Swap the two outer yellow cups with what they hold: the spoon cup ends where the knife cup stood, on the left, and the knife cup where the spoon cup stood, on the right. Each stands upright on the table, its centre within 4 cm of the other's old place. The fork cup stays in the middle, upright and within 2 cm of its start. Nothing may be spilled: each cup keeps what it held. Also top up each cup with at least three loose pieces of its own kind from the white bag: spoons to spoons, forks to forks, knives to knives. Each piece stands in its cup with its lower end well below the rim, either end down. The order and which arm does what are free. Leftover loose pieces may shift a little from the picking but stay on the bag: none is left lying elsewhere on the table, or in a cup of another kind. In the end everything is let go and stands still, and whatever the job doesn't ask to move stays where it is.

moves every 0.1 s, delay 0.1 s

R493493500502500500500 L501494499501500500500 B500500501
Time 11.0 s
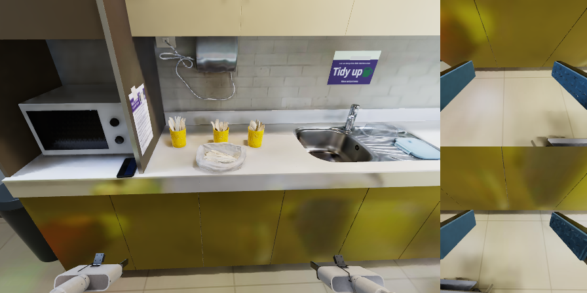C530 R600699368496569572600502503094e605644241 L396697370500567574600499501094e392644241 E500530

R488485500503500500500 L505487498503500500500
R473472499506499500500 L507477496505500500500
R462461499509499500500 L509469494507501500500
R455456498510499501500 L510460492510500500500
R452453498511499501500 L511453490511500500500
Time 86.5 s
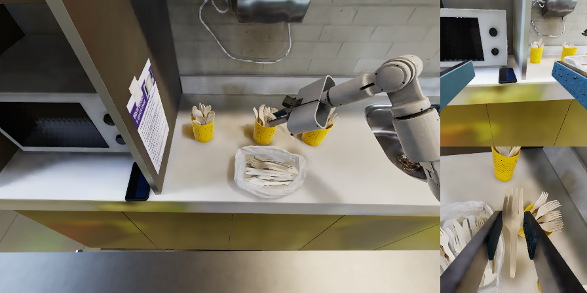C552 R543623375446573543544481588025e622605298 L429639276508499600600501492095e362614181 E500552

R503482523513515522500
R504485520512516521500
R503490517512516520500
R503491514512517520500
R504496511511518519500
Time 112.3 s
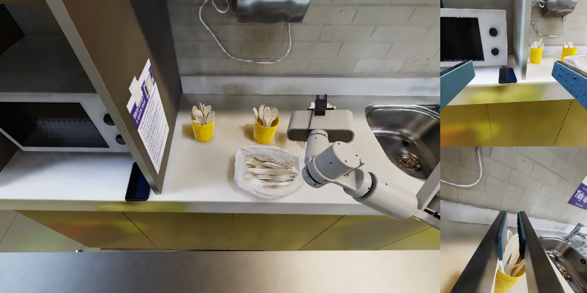C552 R584611386535506593591473467012e618615290 L429639276508499600600501492095e362614181 E500552

R500500500500500500500
R500500500500500500500
R507498503505499509500
R506501501
hold
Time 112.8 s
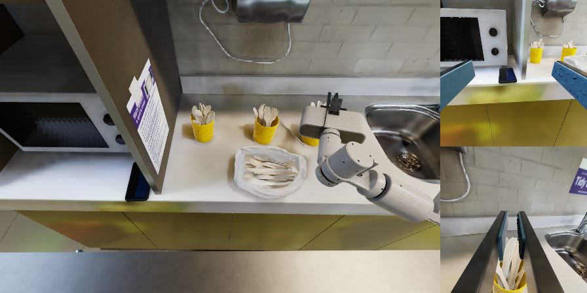C552 R591611387535503594593489465011e625615288 L429639276508499600600501492095e362614181 E500552

hold
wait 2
R493505497499499500500
R486510494498499500500
R477523488491499500500
R469534482485499499500
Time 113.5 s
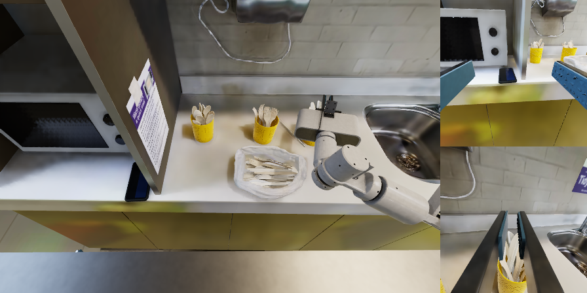C552 R586614386534507594594487467011e622616288 L429639276508499600600501492095e362614181 E500552

R476537482478500499514
R485537483473501500500e482491516
R495534485472500502495e492485518
R502532487471500503489
R511533489472498506500
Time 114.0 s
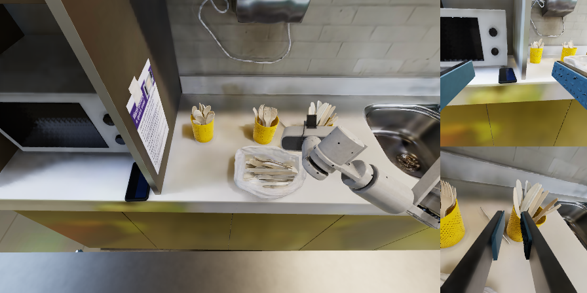C552 R578634376533549581594474478017e615614292 L429639276508499600600501492095e362614181 E500552

R515535490473495510500
R520537494481488512505
R520537497488481515506
R518534499497478513506e573490460
R511527504506477512500e566488455
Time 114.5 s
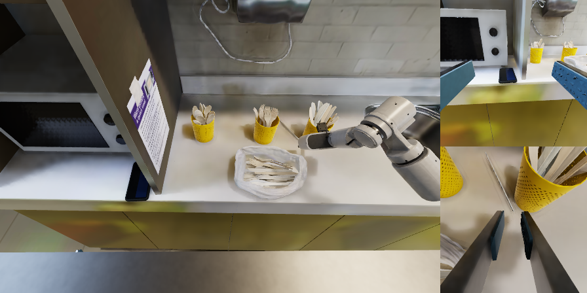C552 R585653373503579562599489509021e634610287 L429639276508499600600501492095e362614181 E500552

R506522505507480509500
R503518506507485507500
R500513506504491505500
R498510506501495502500
R499505504
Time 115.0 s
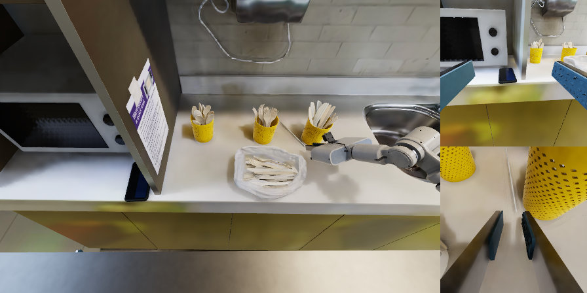C552 R588663376474571566593499538023e654606272 L429639276508499600600501492095e362614181 E500552

hold
hold
hold
R498503505502497499500
R496506510504495497500
R495508513504493496495
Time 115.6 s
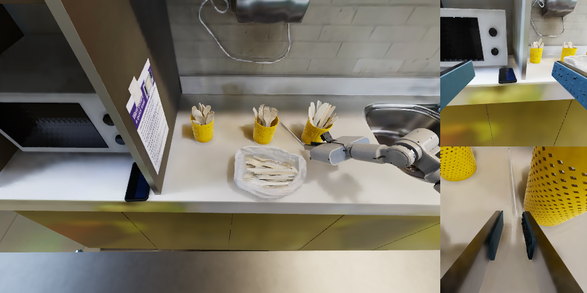C552 R587665378472570566591497542023e653607272 L429639276508499600600501492095e362614181 E500552

R494509516505491496495
R495508513504495498492
R497507508501498499493
R497506506
R497506505
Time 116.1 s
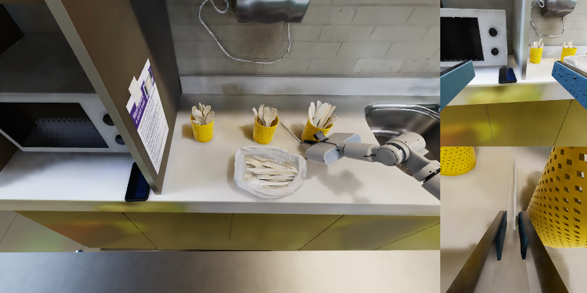C552 R584669384469567567586490551014e650608275 L429639276508499600600501492095e362614181 E500552

R498506504
R498506504
R499503503500500500495
R499501501500500500495
R499500500500500500495
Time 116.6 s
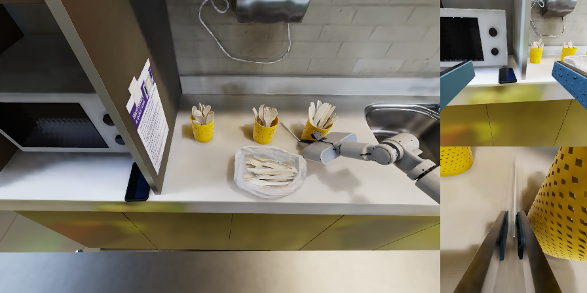C552 R583671387468567567586490551009e648609277 L429639276508499600600501492095e362614181 E500552

R500500500500500500495
R501493498
R501486497
R500479493
R499473489
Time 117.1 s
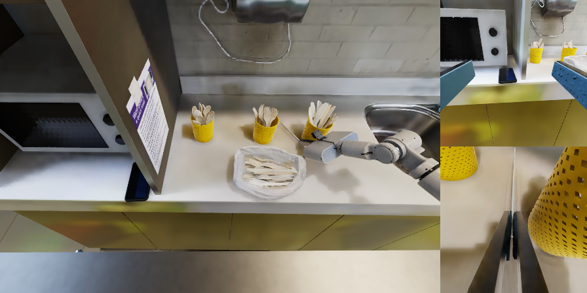C552 R583667385468567567586490551002e649608276 L429639276508499600600501492095e362614181 E500552

R499479491
R499487493
R499494497
hold
hold
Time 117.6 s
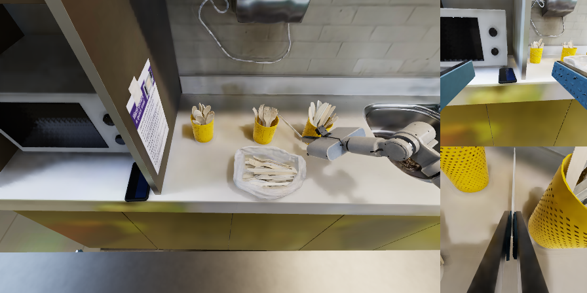C552 R582659382468567567585490551002e653604276 L429639276508499600600501492095e362614181 E500552

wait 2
R501494498500498497500
R502488496501496494500
R505479494501492487500
R507473491500488480500
R508472491500487477500
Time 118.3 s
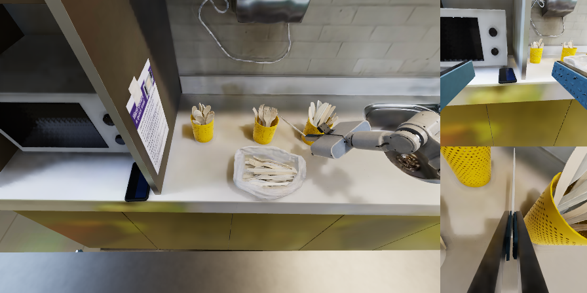C552 R584652379472571564578477559002e654599279 L429639276508499600600501492095e362614181 E500552

R508474490500486476500
R507475492499485476500
R506475493499485476500
R504477495499484477500
R504478496498483478500
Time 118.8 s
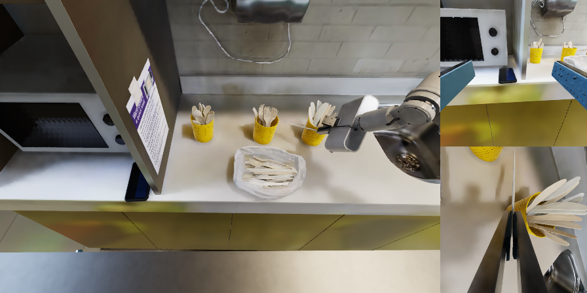C552 R588639374490581558540450577002e652586290 L429639276508499600600501492095e362614181 E500552

R504478497498483479500
R504478499499482478500
R503478500499482479500e489472516
R502479501499482480500e490472514
R502478503499481479500
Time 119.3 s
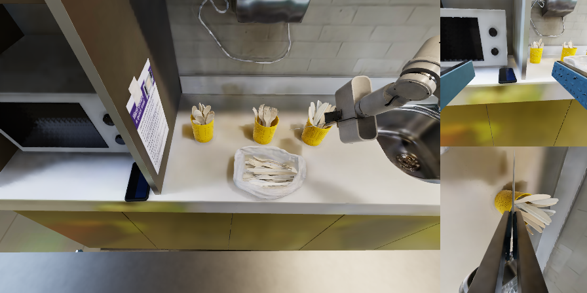C552 R590628373506584554488446584002e646573299 L429639276508499600600501492095e362614181 E500552

R501479504499480480500
R500479505500480481500
R501480506501480481500
R500480507501480481500
R500480508501480481500
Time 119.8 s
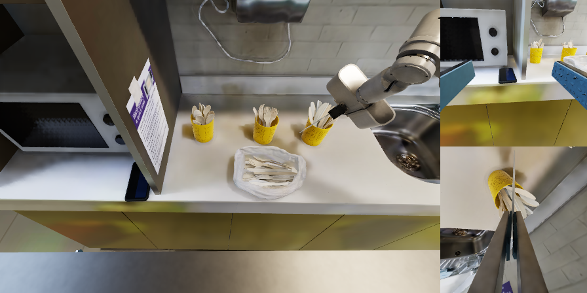C552 R591617375515580558439461569002e642562304 L429639276508499600600501492095e362614181 E500552

R500481510502479482500
R500482511502479482500
R501484513503480482500
R501485514504480483500
R502491512503483486500
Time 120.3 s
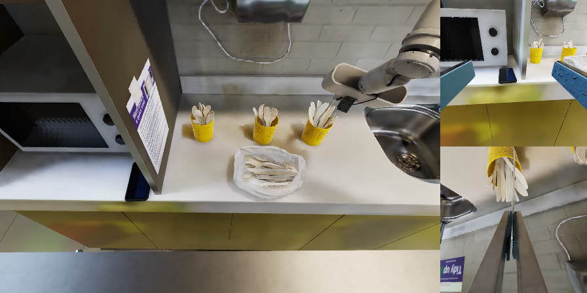C552 R591607381517571568407488536002e641555304 L429639276508499600600501492095e362614181 E500552

R502496511502487489500
R502500508502492493500
R502502506501495496500
R502502503500498497500e501495499
Re500495500
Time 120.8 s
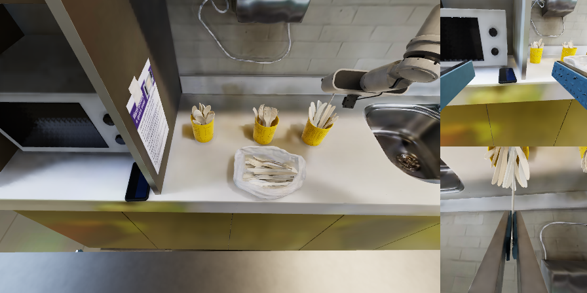C552 R593606386515566573402503518002e644553302 L429639276508499600600501492095e362614181 E500552

hold
hold
hold
R501507502499500502500
R501514503497499503500
R503521504495499503500
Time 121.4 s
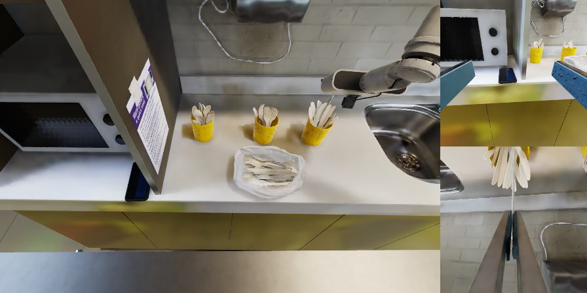C552 R592607387514567573401502517002e644553302 L429639276508499600600501492095e362614181 E500552

R504525506495500504500
R504526507495500504500
R504526507494500504500
R503526506494500504500
R503526506494500504500
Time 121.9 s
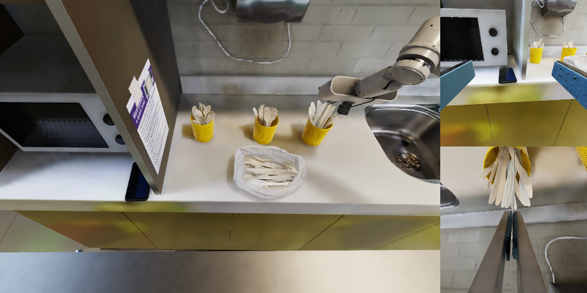C552 R594620390508575565401497517002e645558301 L429639276508499600600501492095e362614181 E500552

R503519505496500503500
R502513503498500502500
R501507501
R501502500
hold
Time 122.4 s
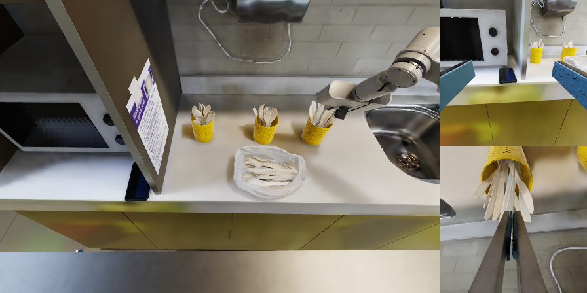C552 R595628392505579561402494517002e645562301 L429639276508499600600501492095e362614181 E500552

hold
R500501500500500500515
R500501500500500500515
R499498493500500500508
R498495485
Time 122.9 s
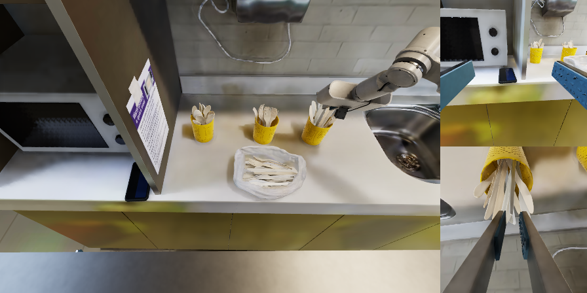C552 R595628391505579561402493517016e645562301 L429639276508499600600501492095e362614181 E500552

R494496480498503501500
R491498478497506502500
R480506477495513505509
R471513477493519508509
R465515476492520509511
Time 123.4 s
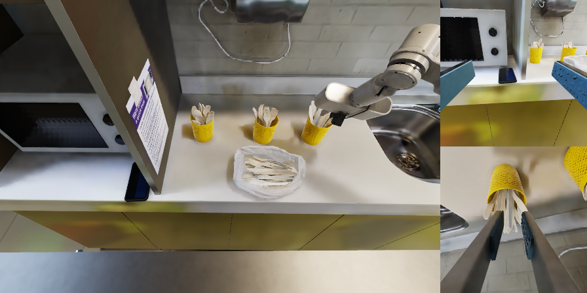C552 R589628380510583555406489533023e642561304 L429639276508499600600501492095e362614181 E500552

R465516475491522509508
R466516477491522509513
R468514479491522509510
R470513481491523510514e467517510
R471512483491523510510e470518507
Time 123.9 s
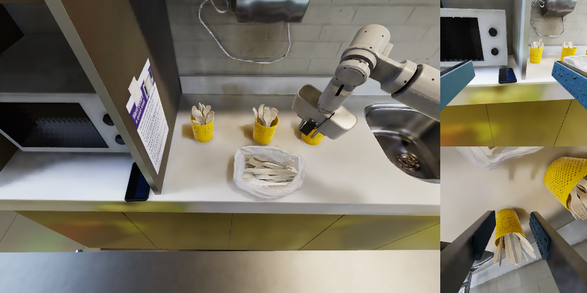C552 R572635368513593536433482572046e623567312 L429639276508499600600501492095e362614181 E500552

R472512484491522510514
R473511485491522510511
R475510485491523509515
R475510486491523509511
R475510487492522510515
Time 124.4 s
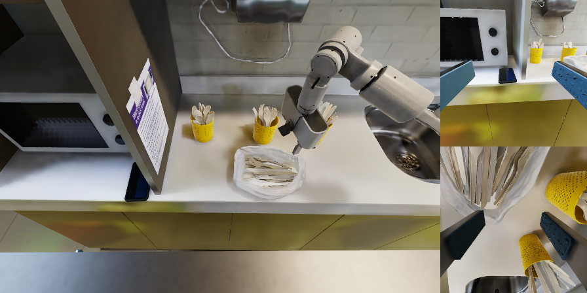C552 R557641360507599515475487596072e610574314 L429639276508499600600501492095e362614181 E500552

R476509487492522510511
R480508489493518508511
R483507491494514507507
R489505494496510504505
R493503496498506502500
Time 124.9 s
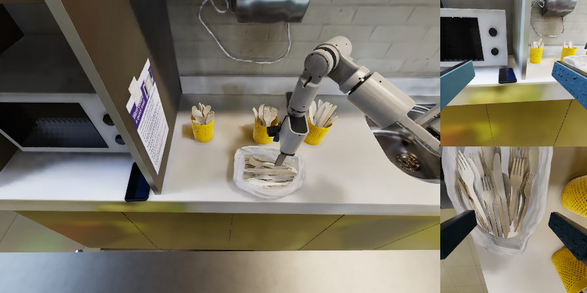C552 R547645354494600501511499599092e605579314 L429639276508499600600501492095e362614181 E500552

R497501498499503501500
hold
hold
hold
R496505494500499501496
R493509489500498502500
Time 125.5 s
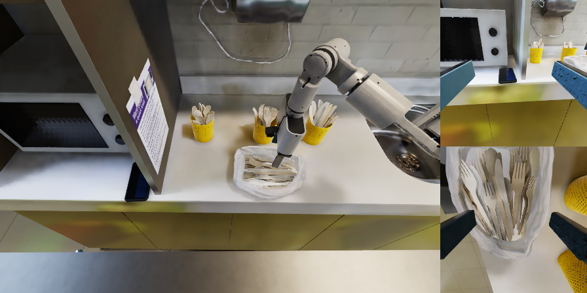C552 R545646353493600500514501599092e605580314 L429639276508499600600501492095e362614181 E500552

R489513482500497502488
R486517477500497502490
R490514483500498502492
R494508490500498502495
R498504495
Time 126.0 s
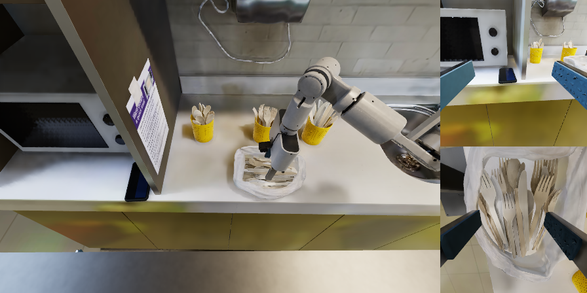C552 R539652344489599500510501600079e606587311 L429639276508499600600501492095e362614181 E500552

hold
hold
hold
R497503503498498500485
R495506506497496500486
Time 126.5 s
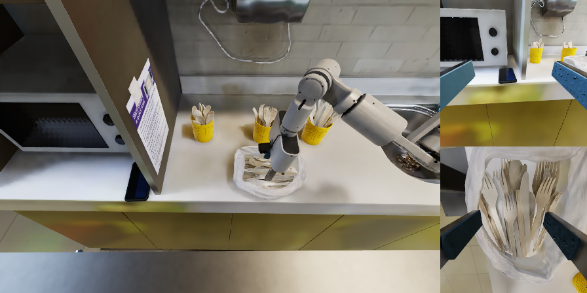C552 R539653344488599499508502600074e606587311 L429639276508499600600501492095e362614181 E500552

R493507507496495500475
R492508508494495500479
R491508509494495500470
R491509509494494500478
R493511505496496500482
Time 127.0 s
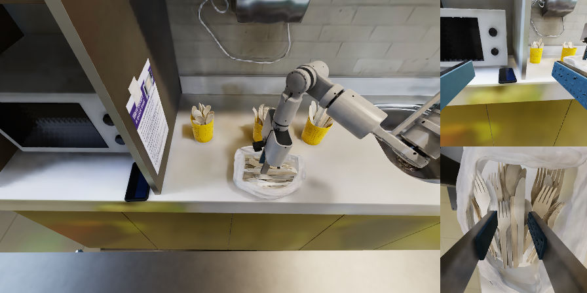C552 R536658348489599488498512599033e596585313 L429639276508499600600501492095e362614181 E500552

R495513502498498500491
R497513501
R498511499
R499508499
R500507500
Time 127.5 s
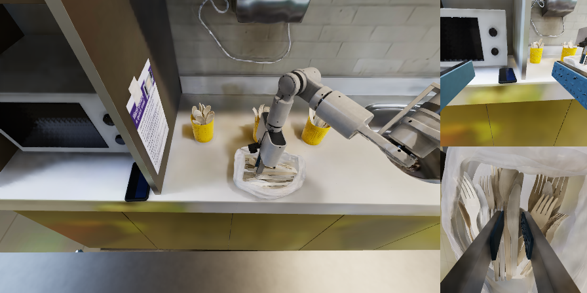C552 R534663349489598485495515599021e590584312 L429639276508499600600501492095e362614181 E500552

R500506500
R500506499
R500504500500500500493
R500501500500500500493
R500500500500500500493
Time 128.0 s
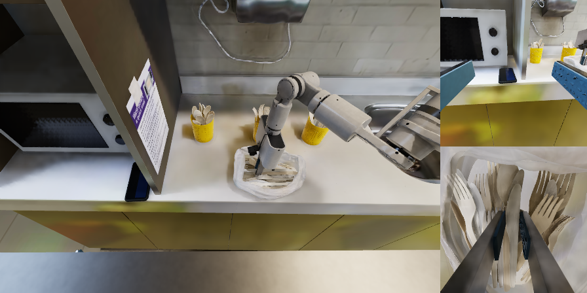C552 R534666349489598485495515599017e589586312 L429639276508499600600501492095e362614181 E500552

R500500500500500500494
R500493500500500500495
R500487500500500500495
R500481500500500500505
R500477500
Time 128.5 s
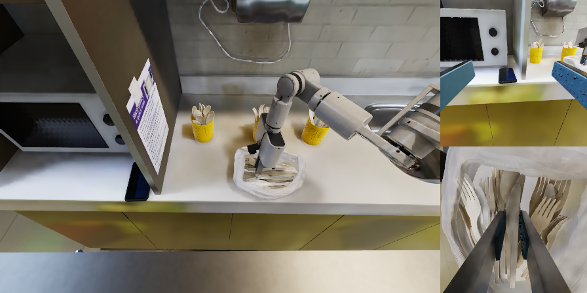C552 R533662349489598485495515599015e590584312 L429639276508499600600501492095e362614181 E500552

R500481501
R500486501
R500493500
hold
hold
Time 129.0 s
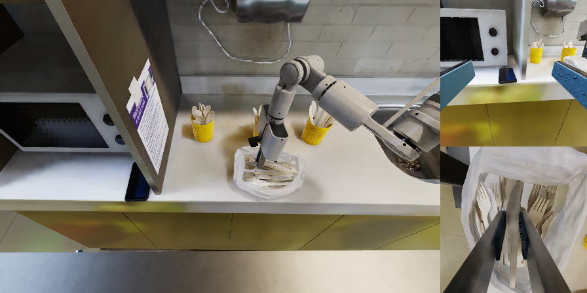C552 R533654349489598485495514599015e591581314 L429639276508499600600501492095e362614181 E500552

hold
R500492501503503501500
R500484503505507502500
R503477510509513503500
R505471516513520504500
R509472521516522504500
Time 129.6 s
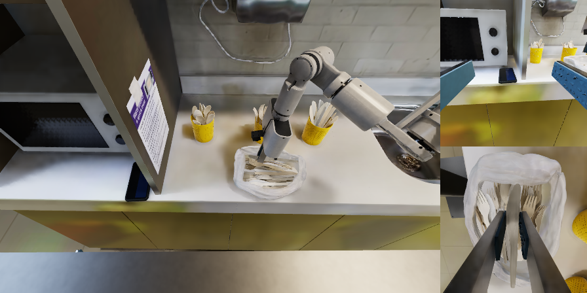C552 R533646352484599498512504599015e599581314 L429639276508499600600501492095e362614181 E500552

R511475524517523503500
R513478525517523503500
R514479525518522502500
R516480524520522502500
R518480524521521502500e507509496
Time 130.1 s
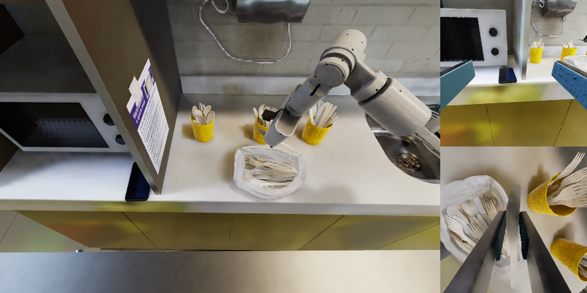C552 R540633365486592538555475580015e610582313 L429639276508499600600501492095e362614181 E500552

R521481524521520502500e505511496
R522482522521520502500
R525483521522518503500
R527483520524517504500
R531483518524517504500
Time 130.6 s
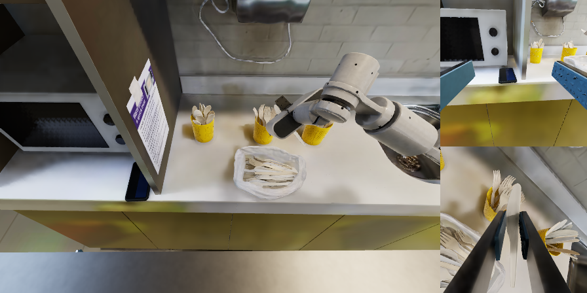C552 R551622378503567574581454538015e614587310 L429639276508499600600501492095e362614181 E500552

R532483516524516505500
R534484514525514507500
R536485512525513508500e516514489
R540487510524512510500e519513487
R541487508524510511500
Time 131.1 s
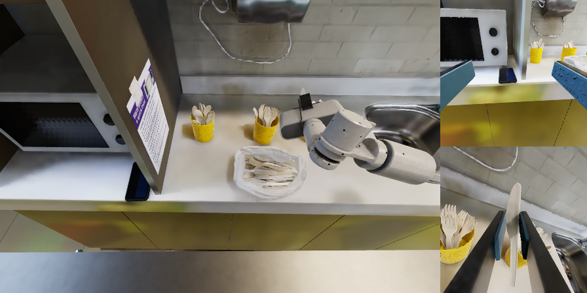C552 R570613385521528594592461491015e620596304 L429639276508499600600501492095e362614181 E500552

R542490505524509513500
R543494504523508514500
R534501503518507512500
R525506503514506509500
R514516503506504506500
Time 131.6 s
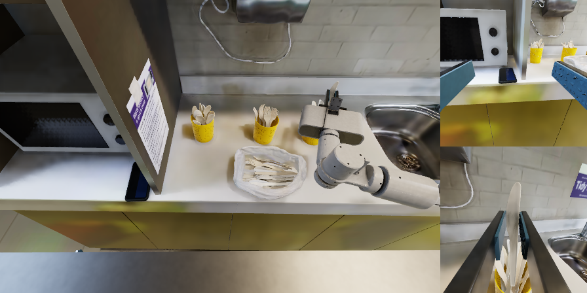C552 R592609388534496594594494465015e628605295 L429639276508499600600501492095e362614181 E500552

R505526503499502503500
R502529504496500503500
R502530504496500502500
R502530504496500502500
R502531503495500502500
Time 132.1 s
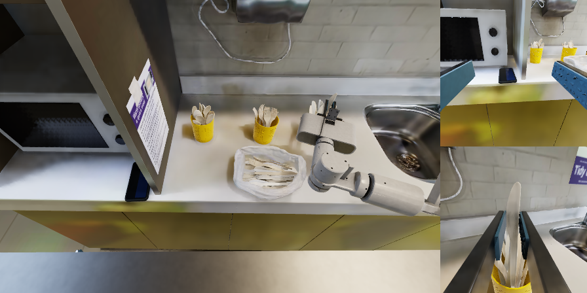C552 R595623391537499593593500463015e626610292 L429639276508499600600501492095e362614181 E500552

R502524502497500502500
R501516501498500502500
R500508501
R500502500
hold
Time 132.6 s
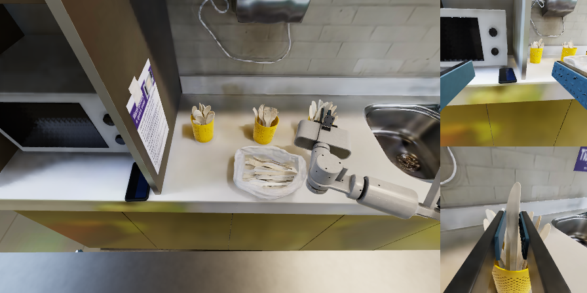C552 R595632392537505593593500463015e625612290 L429639276508499600600501492095e362614181 E500552

hold
R500501500500500500514
R499501500500500500511
R497501493
R494499486
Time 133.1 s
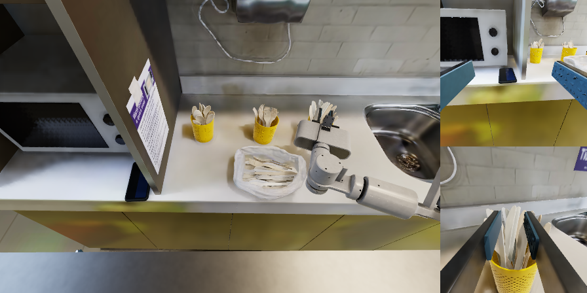C552 R595632391537505593593501463027e625612290 L429639276508499600600501492095e362614181 E500552

R487501479494496495500
R482503475488493491500
R478505480483492488500
R474507486480491486500
R474508489478491487513
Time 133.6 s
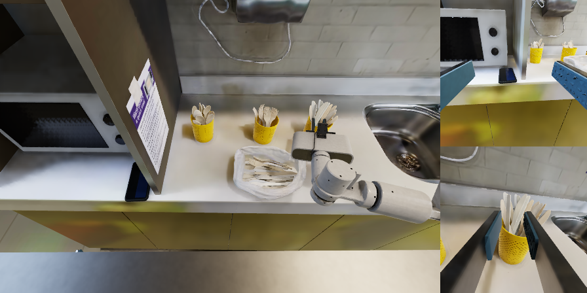C552 R585634380529520594595479475027e627610292 L429639276508499600600501492095e362614181 E500552

R474508491478491487513
R474508492478490489514
R475507492477489491509
R477506492477488492512e494470521
R478506492477487493509e495469519
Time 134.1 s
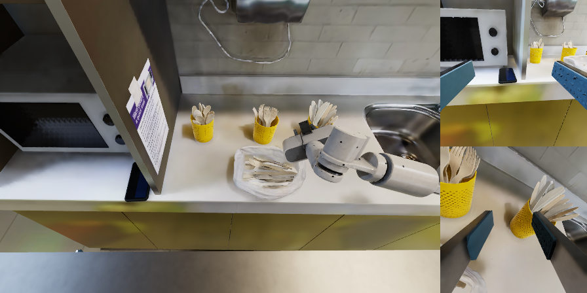C552 R572639375519554582588454510051e624598301 L429639276508499600600501492095e362614181 E500552

R479505491477485495512
R480505490477485496509
R481505490479484497511
R482504489479482498508
R484504487480481498512
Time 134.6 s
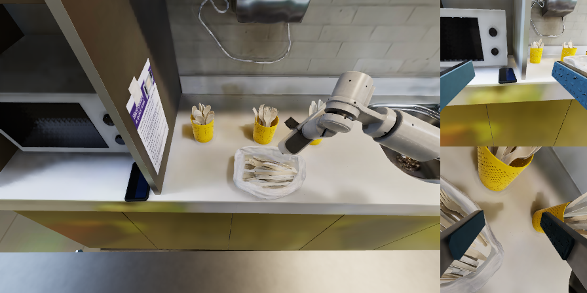C552 R561642369505583555573459555072e622585308 L429639276508499600600501492095e362614181 E500552

R484503487481481499509
R484503486482480499512
R484503485483479499509
R485503484484479499506
R484503483485479499500
